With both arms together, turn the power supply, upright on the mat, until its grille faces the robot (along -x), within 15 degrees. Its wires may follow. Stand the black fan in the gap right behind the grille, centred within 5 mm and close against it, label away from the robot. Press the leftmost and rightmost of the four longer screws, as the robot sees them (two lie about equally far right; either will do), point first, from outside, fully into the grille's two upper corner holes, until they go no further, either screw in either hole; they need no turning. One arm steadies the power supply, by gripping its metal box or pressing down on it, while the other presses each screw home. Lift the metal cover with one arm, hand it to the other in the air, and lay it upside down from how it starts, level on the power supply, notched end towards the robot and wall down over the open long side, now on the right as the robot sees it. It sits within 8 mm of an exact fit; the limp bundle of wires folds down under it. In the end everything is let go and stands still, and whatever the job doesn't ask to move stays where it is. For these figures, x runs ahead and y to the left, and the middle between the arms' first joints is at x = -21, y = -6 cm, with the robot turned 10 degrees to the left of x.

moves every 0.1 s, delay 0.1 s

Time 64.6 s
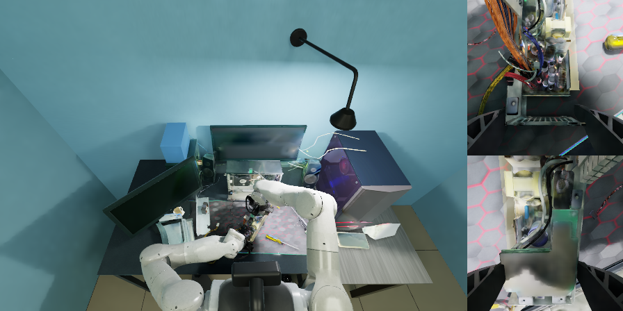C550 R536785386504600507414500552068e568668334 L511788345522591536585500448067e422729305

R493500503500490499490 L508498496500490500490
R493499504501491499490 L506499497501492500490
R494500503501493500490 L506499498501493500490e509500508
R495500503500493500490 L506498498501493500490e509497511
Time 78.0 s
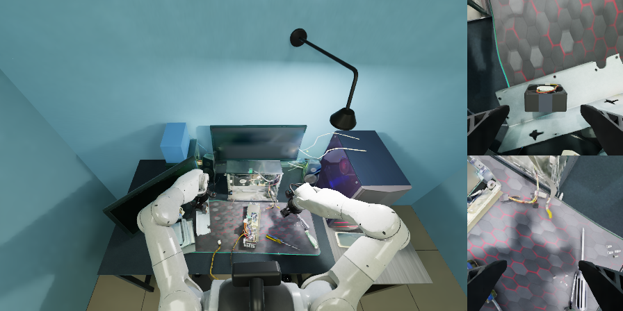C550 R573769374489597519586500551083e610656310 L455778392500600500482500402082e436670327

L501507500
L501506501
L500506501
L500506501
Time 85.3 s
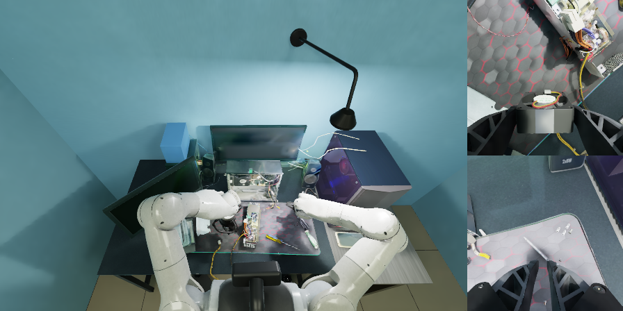C550 R588775382516590540594498467012e613665311 L490766354500600500566500424054e447646319

R502504504502506500500 L510500491500493500490e519489497
R502505504502507499500 L511499491500493501490
R502505504502507499500 L510500491500493500490
R501503504502505500500e500508503 L510499493500494500490
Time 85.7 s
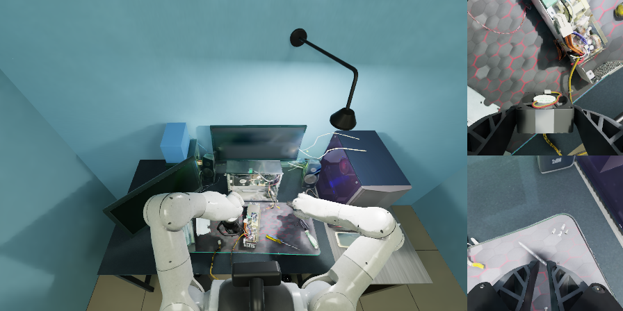C550 R590777383521589541591498458012e613667312 L495766350500600500574499432054e452643319

R502504503501505500500e502510502 L511499492500494500490
R502505504502506499500 L513499493501493500490
R501506505502507499500 L513500493500492500490
R501507504502506499500 L514500493500492500490
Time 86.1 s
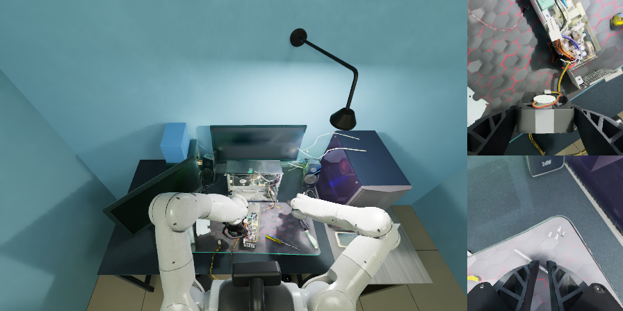C550 R591779385526588541586498449012e612669314 L499766347500600499581499441054e457642318

R501505504502505499500 L513499495501493500490
R501506503501506499500 L513499496501493500490
R501506505502506499500e498512505 L513500495500493500490
R501507506502506499500e498513505 L515500496500492500490e497509507
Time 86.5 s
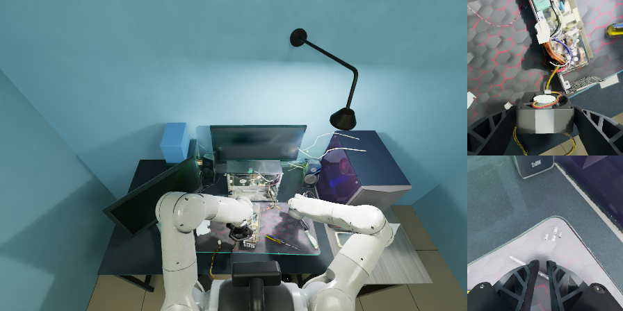C550 R593781386531586541581498442012e610672317 L504766344500600499587500450054e458645320

R501508505502507500500 L515500498500492500490e453546526
R501506504502505499500 L514501497499493499490
R501506504502504499500 L515502495499492498490
R501507504502506499500 L518501495500492498490e476558515
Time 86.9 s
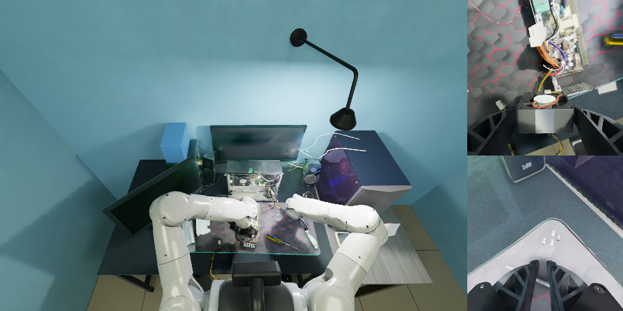C550 R594784388536584540576499435012e609676319 L508765344498600501592502460054e447660327

R501507505502506499500 L517502495499492498490e489545510
R500507505501505499500 L515501497499493498490
R500506504501505499500 L512501498500494499490
R500504503501504499500 L511502499500495500490
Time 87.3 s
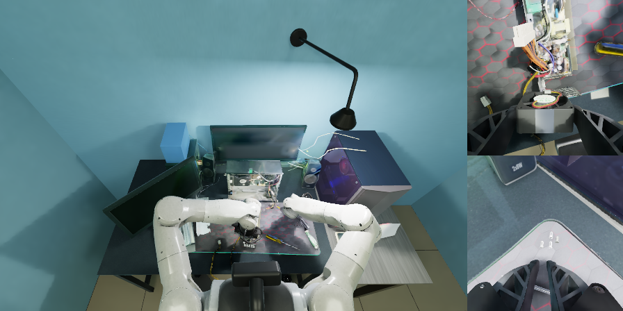C550 R595787389541583538570499428012e606679321 L514766342500600500595500470054e443676331

R500504503 L510503498500496500490e505515504
R499503503501502500500 L509503499500497499490
R498502502 L508503499500497499490
R498502502501502500500 L508503500
